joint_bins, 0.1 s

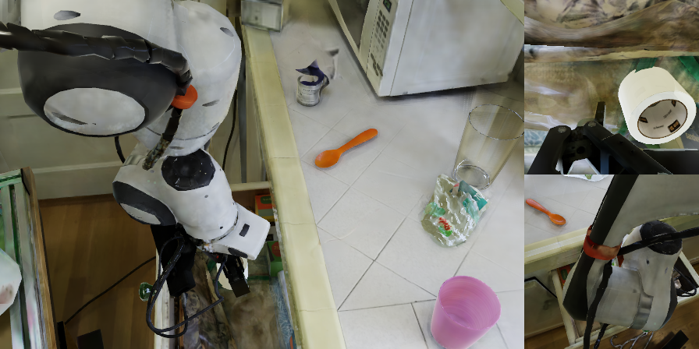R joints -35 52 29 -146 30 209 -44, 398 -24 -160, 20 10 -98, 4 99 11, 80. Camera 239 -527 641, 27 64 -72, 92 -39 0

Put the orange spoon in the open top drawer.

129 128 127 128 127 128 129 231
